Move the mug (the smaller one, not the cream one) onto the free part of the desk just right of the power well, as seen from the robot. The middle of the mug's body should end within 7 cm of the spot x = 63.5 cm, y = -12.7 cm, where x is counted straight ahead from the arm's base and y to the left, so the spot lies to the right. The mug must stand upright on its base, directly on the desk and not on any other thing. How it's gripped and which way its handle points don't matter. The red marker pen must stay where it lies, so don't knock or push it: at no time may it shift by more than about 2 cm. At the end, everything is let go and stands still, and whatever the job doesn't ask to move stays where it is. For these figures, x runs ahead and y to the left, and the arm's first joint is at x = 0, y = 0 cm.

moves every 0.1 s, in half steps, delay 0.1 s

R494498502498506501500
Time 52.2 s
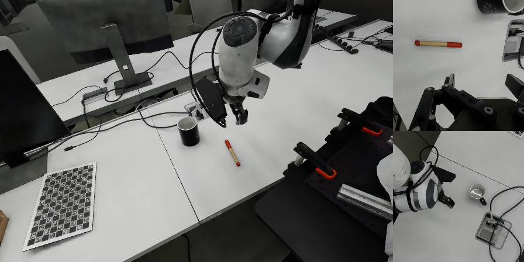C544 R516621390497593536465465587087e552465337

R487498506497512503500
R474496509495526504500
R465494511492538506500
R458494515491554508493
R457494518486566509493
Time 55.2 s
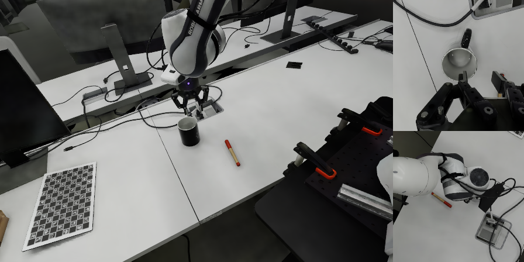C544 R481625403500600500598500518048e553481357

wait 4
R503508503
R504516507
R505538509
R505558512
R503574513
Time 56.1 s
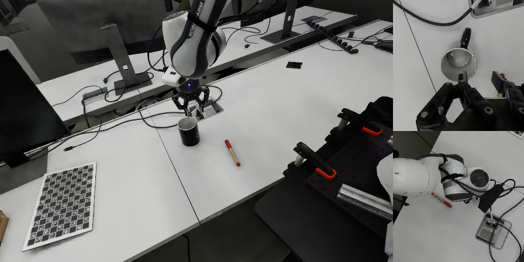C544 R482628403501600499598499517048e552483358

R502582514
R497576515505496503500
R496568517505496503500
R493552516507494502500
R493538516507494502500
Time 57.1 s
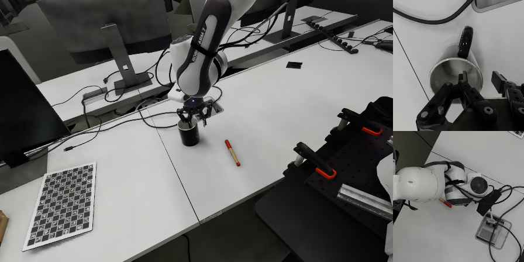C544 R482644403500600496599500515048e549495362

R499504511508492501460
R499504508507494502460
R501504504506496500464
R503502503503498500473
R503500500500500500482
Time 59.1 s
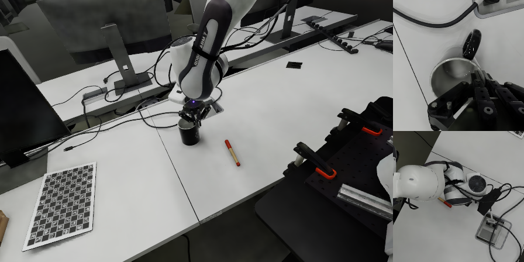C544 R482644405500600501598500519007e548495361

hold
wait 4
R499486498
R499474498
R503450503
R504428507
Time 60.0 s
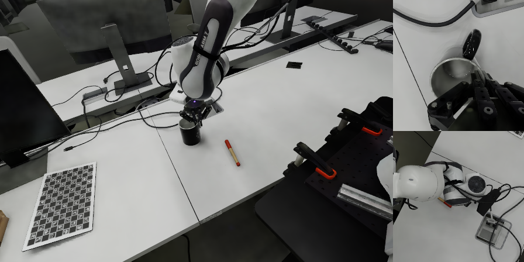C544 R483644405500600500598500519007e548494361

R505424512
R506430510
R503450503
R499468498
R492480494
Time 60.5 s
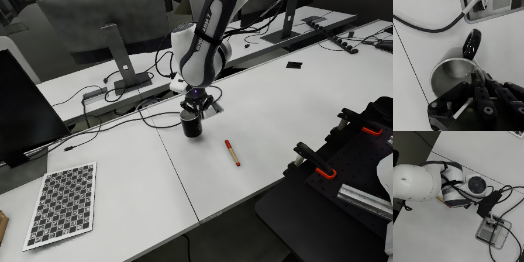C544 R486635407501600501598499517007e551487360

R489486493
R486486496
R486486499
R487486500
R491488502
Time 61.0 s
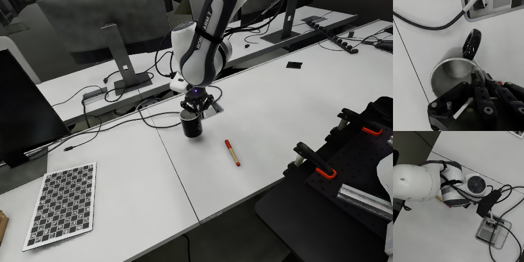C544 R485634406500600501598500518007e552486360

R494494502
hold
hold
R497504500
R497504500
R497504500
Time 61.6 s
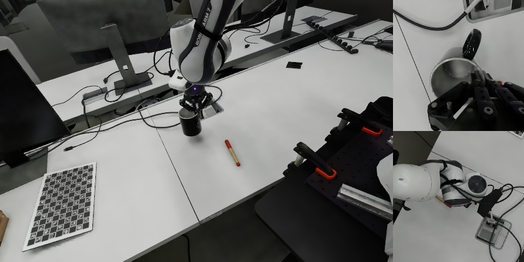C544 R485633406500600500598500519007e552485360

R497504500
R497504500
R497504500
R497504500
R498504501
R508502509500502500493
R519500516500504500493
R541496533500508500493
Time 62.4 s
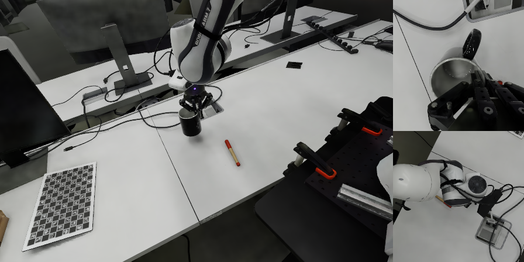C544 R485633406500600500598500518007e553485360

R564494548500512500493
R594490568500520500493
R617488580500526500493
R632484588502532499493
R638480590502536499493
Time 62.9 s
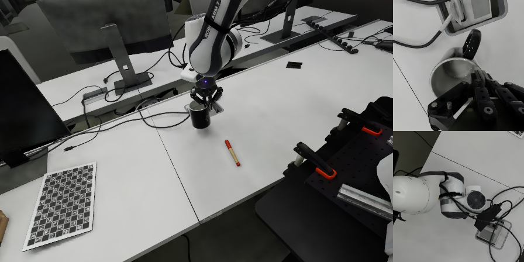C544 R497633418500600499600500507007e559485364

R639480587503538500493
R636482584503538500493
R635490583503536500493
R635496583503536500493
R624510579503530500493
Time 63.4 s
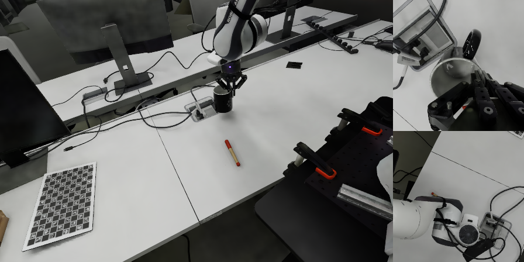C544 R523632436500600499598500482007e569485370

R610522578503524500493
R577538561503514500493
R550554547503508500493
R522558529
R505554519
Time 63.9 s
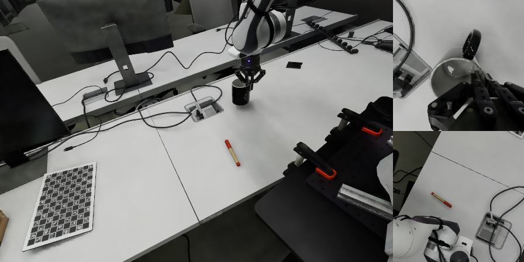C544 R542636447500600498595499470007e577488375

R497542515
R496532517
R496522517
R497516515
R499514514
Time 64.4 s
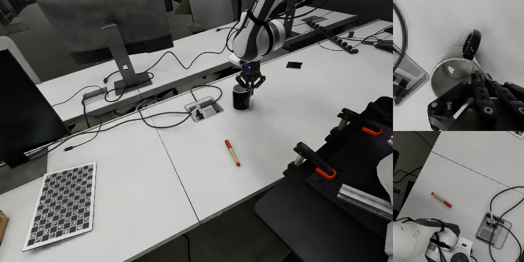C544 R542643447500600497595499469007e577493377

R499514514
R499512514
R500510513
R499508511
R499508511
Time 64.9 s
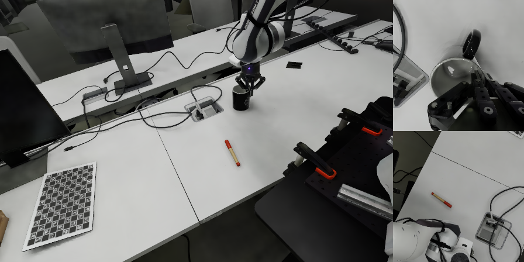C544 R542644447500600497595499469007e577494377

R499506511
R499506511
R501506510
R502506506
R503504503
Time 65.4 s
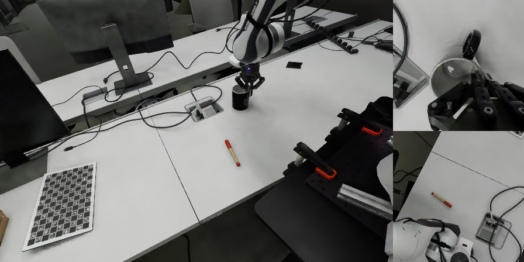C544 R542644448499600499595500470007e576495378

R503504500
R503504500
R503504500
R503504500
R503504500
R503504497
R503504497
R503504497
R503504497
R502504499500500500540
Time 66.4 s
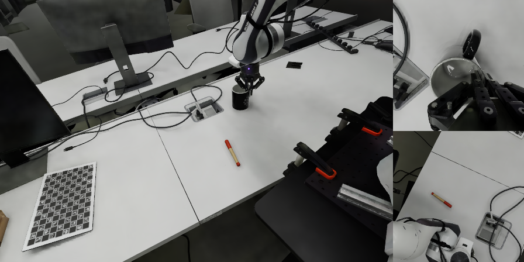C544 R542644449500600500595500470007e576495377

R502504499500500500540
R503504497500500500540
R499500498500500500531
R494494500500500500523
R494490502500500500514
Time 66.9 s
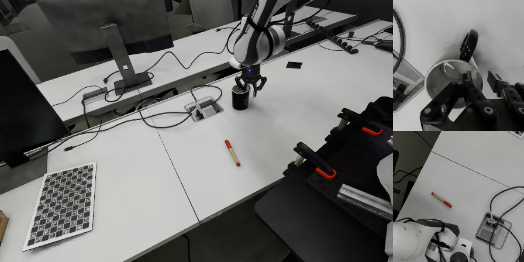C544 R543646449500600500595500470039e576496378

R494490500500500500506
R496492498
R498494494
R498494494
R500494494
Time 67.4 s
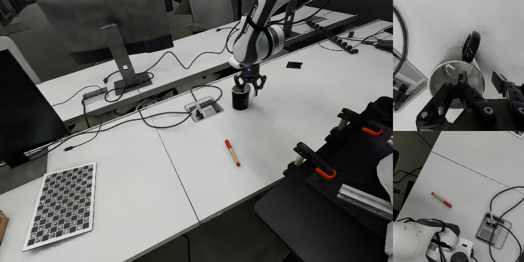C544 R542646449500600501595500470048e576496378

R500494494
R502494496
R502494496
R503482495
R503468495
R504436492
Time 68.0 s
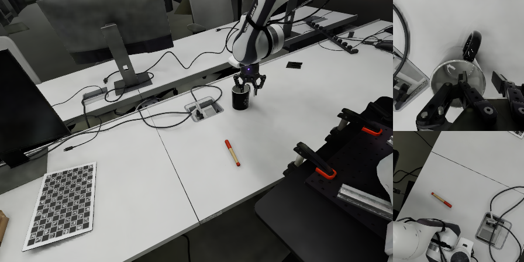C544 R542644450500600501595500470048e576494377

R505410491
R507398481
R512394471
R516416466
R517440462
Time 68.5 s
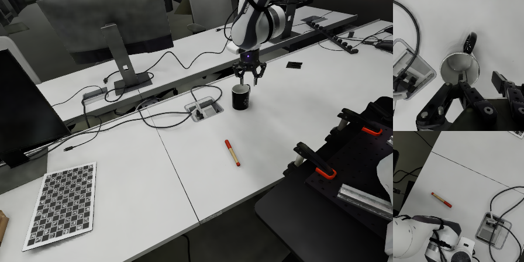C544 R541629450501600501596500470048e577485373

R515468469
R512488477
R508498485
R504502492
hold
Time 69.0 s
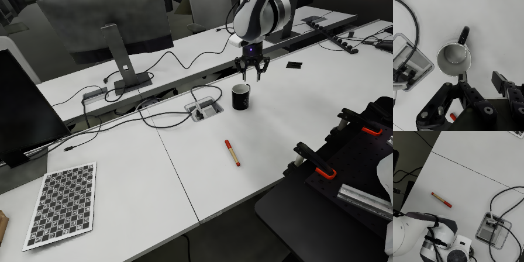C544 R543624445501600500595499470048e579478369

hold
R497498503
R497498503
R497498503
hold
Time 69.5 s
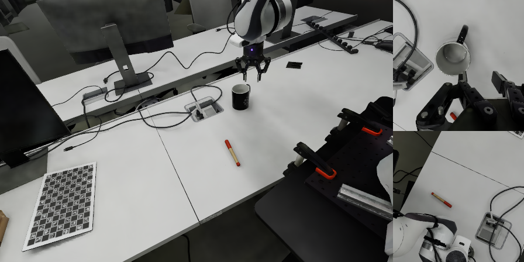C544 R544624445500600500595500469048e579478369

hold
hold
hold
hold
hold
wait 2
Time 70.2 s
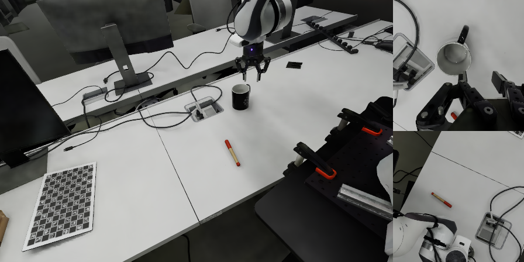C544 R543624445500600500595500469048e579478369

hold
hold
hold
hold
hold
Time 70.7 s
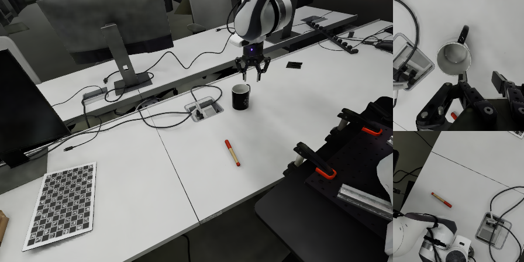C544 R543624445500600500595500469048e579478369

hold
hold
hold
hold
hold
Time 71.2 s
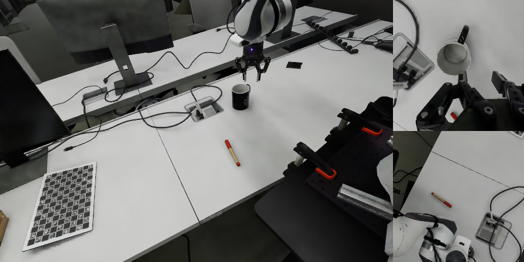C544 R543624445500600500595500469048e579478369

done
